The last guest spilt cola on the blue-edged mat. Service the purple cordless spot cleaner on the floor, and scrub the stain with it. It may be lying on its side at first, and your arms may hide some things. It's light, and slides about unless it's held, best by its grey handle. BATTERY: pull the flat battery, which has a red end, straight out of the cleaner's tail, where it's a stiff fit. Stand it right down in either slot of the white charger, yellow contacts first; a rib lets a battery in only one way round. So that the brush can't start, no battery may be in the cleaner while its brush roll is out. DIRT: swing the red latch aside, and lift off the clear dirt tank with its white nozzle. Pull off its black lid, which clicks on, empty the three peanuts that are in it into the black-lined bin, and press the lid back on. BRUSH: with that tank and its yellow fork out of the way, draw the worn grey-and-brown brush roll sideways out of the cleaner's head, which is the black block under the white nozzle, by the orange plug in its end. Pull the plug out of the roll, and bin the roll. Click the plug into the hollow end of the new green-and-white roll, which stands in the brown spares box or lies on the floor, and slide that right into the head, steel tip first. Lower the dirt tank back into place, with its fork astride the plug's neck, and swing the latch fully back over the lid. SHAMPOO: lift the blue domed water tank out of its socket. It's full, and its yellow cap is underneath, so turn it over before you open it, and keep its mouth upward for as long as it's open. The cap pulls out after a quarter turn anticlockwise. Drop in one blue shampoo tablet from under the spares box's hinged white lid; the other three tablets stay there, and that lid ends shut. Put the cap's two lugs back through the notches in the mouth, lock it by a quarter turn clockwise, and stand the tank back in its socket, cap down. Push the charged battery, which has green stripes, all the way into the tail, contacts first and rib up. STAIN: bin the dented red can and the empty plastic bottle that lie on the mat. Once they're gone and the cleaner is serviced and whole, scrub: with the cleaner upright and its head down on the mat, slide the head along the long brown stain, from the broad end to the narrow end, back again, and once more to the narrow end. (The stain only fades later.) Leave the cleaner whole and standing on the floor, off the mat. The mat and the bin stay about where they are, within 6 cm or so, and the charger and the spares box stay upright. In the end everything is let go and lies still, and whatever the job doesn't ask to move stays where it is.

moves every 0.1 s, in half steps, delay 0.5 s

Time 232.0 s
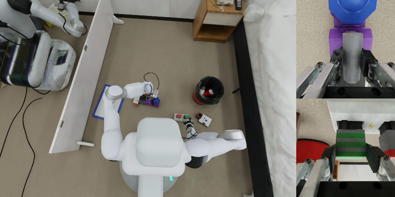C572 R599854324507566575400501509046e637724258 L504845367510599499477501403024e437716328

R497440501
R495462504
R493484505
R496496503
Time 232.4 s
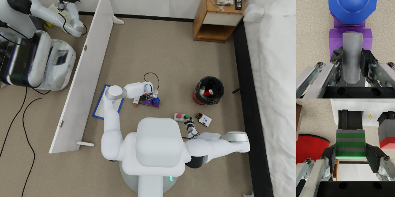C572 R600847324507566575400501509046e639720254 L504845367510599499477501403024e437716328

R496496503
R496498503
R496498503
hold
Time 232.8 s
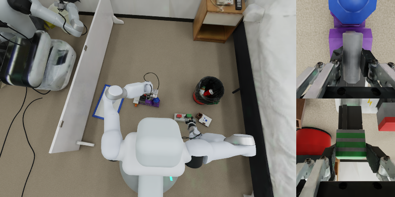C572 R600839323508566575400501509046e642713250 L504845367510599499477501403024e437716328

hold
R499492524492512512490
R498486546484522523490
R493472575481528533490
R490474580478532538490
R486472583478534538490
R486478580479536536490
R480486573478536538490
R474492568476534537490
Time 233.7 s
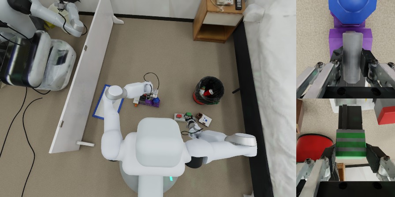C572 R600839328507574566403491521046e642711251 L504845367510599499477501403024e437716328

R475500561476536537490
R472504558476536537490e483540534
R471516548474536536490e478546534
R465524542474536536490
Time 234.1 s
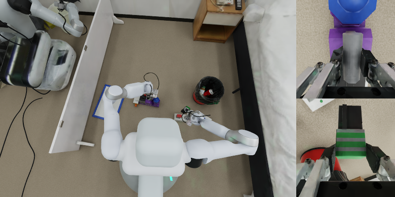C572 R596836341499587549417472549046e642710254 L504845367510599499477501403024e437716328

R459536531474536536490
R457540527474536538490
R453552516472536537490
R452560514473538535490
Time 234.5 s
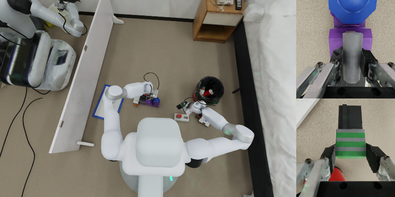C572 R588836351484593534443463573046e639716261 L504845367510599499477501403024e437716328

R446574504472536537490
R442582499472536537490
R441596492472538537490
R438604486472538537490e410598512
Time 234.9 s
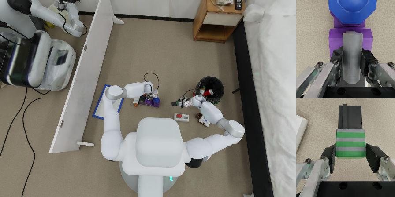C572 R577843356464591522474468591046e633726269 L504845367510599499477501403024e437716328

R454582485479526523490e424576508
R469552495487516511490
R480520508497506505490
R484510505
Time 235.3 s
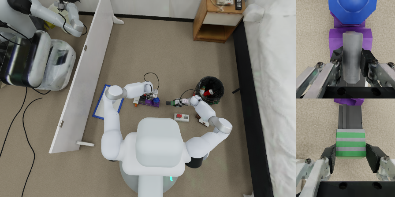C572 R562857358444581516506484599046e622740275 L504845367510599499477501403024e437716328

R495506502
hold
hold
hold
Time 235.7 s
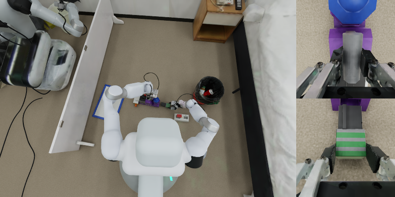C572 R552870356434574516522499597046e609753278 L504845367510599499477501403024e437716328

hold
R496500503
R491500504
R488500505
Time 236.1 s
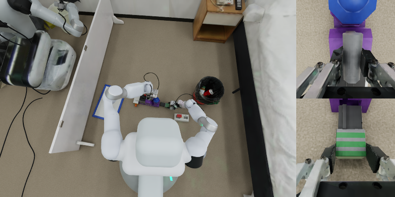C572 R551871356434573516523499597046e608754278 L504845367510599499477501403024e437716328

R488498505
R487500504
R479498505
R474496507
R472494506
R477494506
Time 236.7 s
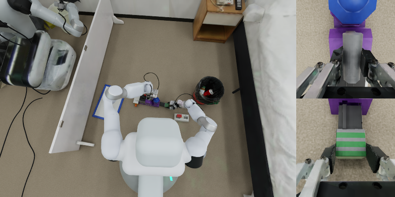C572 R549871357434573516523499597046e607754279 L504845367510599499477501403024e437716328

R479494505
R486494506
R487494504
R487494504
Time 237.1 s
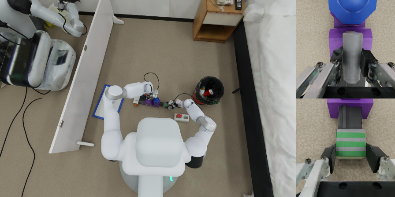C572 R546871358434574516523499597046e606754279 L504845367510599499477501403024e437716328

R487494504
R488494505
R488494505
R487494504
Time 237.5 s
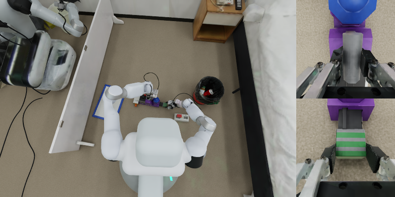C572 R545871358435574516523499597046e606754280 L504845367510599499477501403024e437716328

R487494504
R488494505
R488494505
R487494504
R487494504
R488494505
R476492508499500493490
R465490511498500486490
R452484514498498486490
R449482512499498488490 L502502496
R452482509 L506502492
R448482509 L510502489
R446484508502496505490 L511502488
R444484509502496505490 L511502488
R456486507502498505490 L511500488
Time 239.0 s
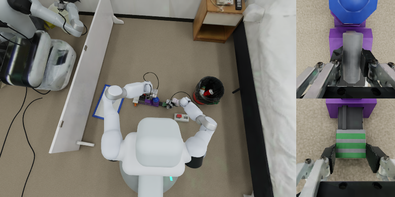C572 R543872359445582514524500597046e607753281 L502845368509600500478502403024e437716328

R461486505502498505490 L511500488
R459486506502498505490 L511502488
R456488507502498505490 L511502488
R456488507502496505490 L511500488
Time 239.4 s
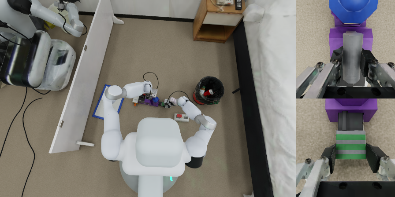C572 R540871360447584514524499597046e606753282 L502845368509600500478502403024e437716328

R461488505502496505490 L511500488
R470488502 L513502489
R474488502 L513502489
R474488502 L511500488
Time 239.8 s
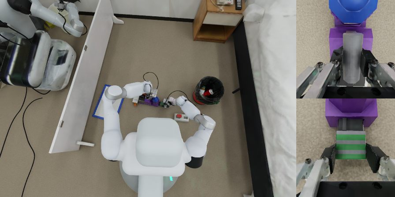C572 R537871360447583514524499597046e605753282 L502845369509600500478502403024e437716328

R474488502 L511500488
R474488502 L513502489
R474488502 L513502489
R474488502 L511500488
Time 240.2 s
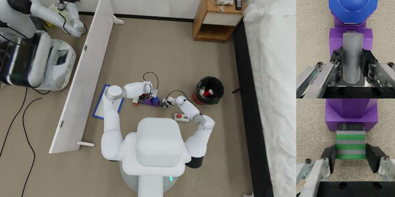C572 R536871361447583514524499597046e604754283 L502845369509600500478502403024e437716328

R474488502 L511500488
R474488502 L513502489
R474488502 L513502489
R474488502 L511500488
R474488502 L511500488
R473490504 L513502489
R474494507502498505490 L513502489
R469496509 L511500488
R469496509 L511500488
R469494509 L513502489
R469494509 L514502487
R469494509 L514500487
R469494509 L514500487
R465494507 L515502485
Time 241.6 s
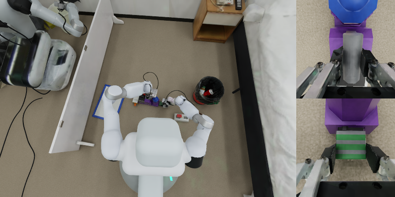C572 R534871361446583514523499597046e602754284 L502845369509600500478502403024e437716328

R468494506 L515502485
R468494506 L515500483
R468494506 L515500483
R468494506 L515502483
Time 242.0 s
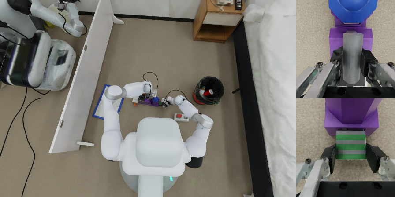C572 R533871362446583513523499597046e601754284 L501845369509600500478502403024e437716328

R469494504 L515502483
R469494504 L517500484
R469494507 L518500482
R470494505 L517502484
R469494504 L515502483
R469494504 L518502482
R470494505 L518500482
R470494505 L518500482
R470494505 L516502481
R463494506 L516502481
R458494507 L518502482
R460494508 L518500482
R461494507 L518500482
R461494505 L518502482
R461494505 L519502481
R461494505 L519502481
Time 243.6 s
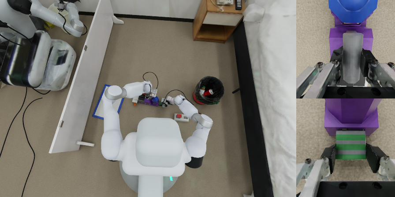C572 R533871362446583513523499597046e601754285 L501845369509600501478503402024e437716328

R461494505 L519502481
R461494505 L519502481
R461494505 L519502481
R463494506 L519502481
R463494506 L519502481
R462494503 L520502479
R462494503 L520502479
R464494504 L520502479
R478496502501500503490 L511502488498502499490
R493500501500500500490 L502500496500500500490
R490500502500500500520 L505500496
R488500501500500500520 L505500494
R488498501501500503518 L505500494
R500500500500500500506 L505500494
L505500494
L505500494
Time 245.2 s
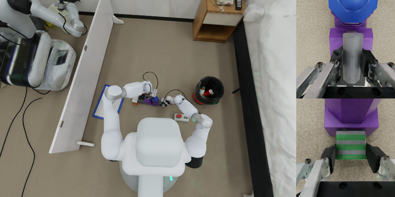C572 R532871363446583514523499597047e600755285 L500845370508600501478503402024e437716328

L505500494
L505500494
L505500494
L505500494
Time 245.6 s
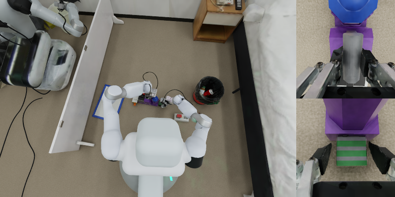C572 R530871363446583514523499597065e600755285 L500845370508600501478503402024e436716328

L505500494
R515482497 L505500494
R529462492 L505500494
R533452492 L505500494
R526450493 L505500494
R530438491 L505494494
R537428490 L505488494
R539422491 L505468494
R537422490 L506452497
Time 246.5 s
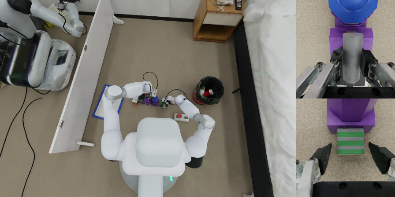C572 R535867362447584514524499597065e605752283 L500845370508600501478503402024e436716328

R517452493 L480446494499502497490
R500482500e506502489 L454450490502506496490
R490498497e497510494 L423466474501508498490
R495500497 L413478459499510497490
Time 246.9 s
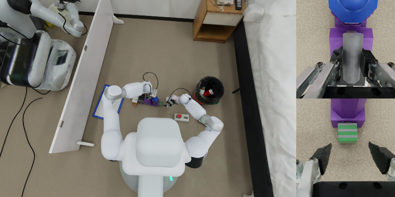C572 R544855360447584514524499597065e615746279 L500845368508600501478503403024e435715328

R496500498 L412482457498510495490
R496498498 L413482459500510496490
R496498498 L414480462502510496490
L414480462500510496490
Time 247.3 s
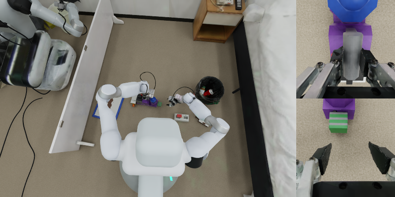C572 R548848359447583514523499597065e621742276 L492839364508600500475502403024e426709326

L415480460500510496490
L412482461500510496490e421482435
L411482463500510496490e422486428
L414484462500508496490
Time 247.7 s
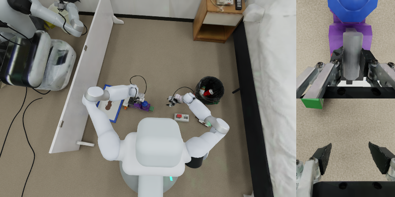C572 R547848359446583514523499597065e621742275 L471838354510599497468501405024e408703319

L416484463500508496490
L413482464502508496490
L407484466502510496490
L408484464500510496490
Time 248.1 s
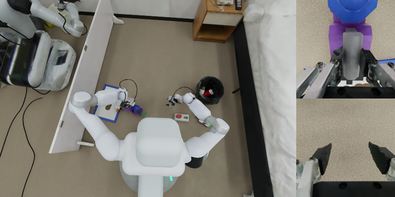C572 R547847359446583514523499597065e621742275 L450837344511599496461501408024e393699307

L431486476502506496490e462498431
L449488489504504497490e472502445
L484488505
L503488515
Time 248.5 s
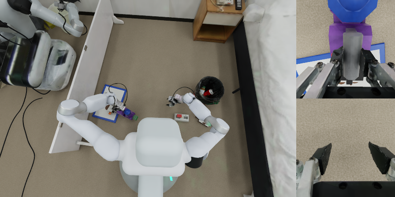C572 R547847359446583514523499597065e621742275 L430836334513599494454501411024e381696293

L508488520
L509488518
L509488518
L507488517
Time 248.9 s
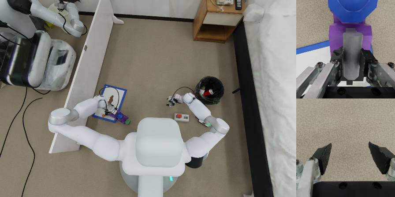C572 R547847359446583514523499597065e621742275 L415836326514599493450501413024e374694281

L507488517
L507488517
L509488518
L509488518
L507492513
L506494510
L506494510
L506494510
L506494510
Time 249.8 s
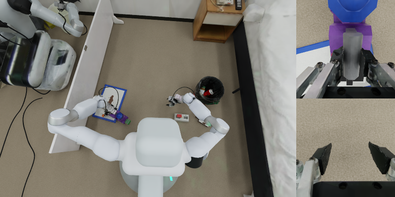C572 R547847359446583514523499597065e621742275 L415835327515599493450502414024e373694280

L506494510
L504494509
L503496506
hold
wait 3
